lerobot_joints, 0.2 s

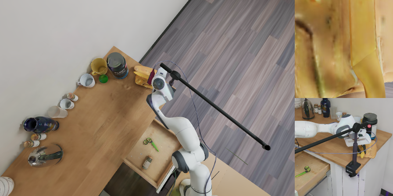R joints -44 58 17 -48 -30 126 6, 690 -547 61, 19 -35 -92, 22 -89 39, 29. Camera 525 -169 1230, 12 -17 -98, -81 -59 0
{"j1.pos": -44.3, "j2.pos": 58.3, "j3.pos": 17.5, "j4.pos": -47.6, "j5.pos": -29.7, "j6.pos": 126.2, "j7.pos": 5.7, "grip.pos": 36}

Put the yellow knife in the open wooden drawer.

{"j1.pos": -44.9, "j2.pos": 54.6, "j3.pos": 17.6, "j4.pos": -52.8, "j5.pos": -29.8, "j6.pos": 127.4, "j7.pos": 7.1, "grip.pos": 0}
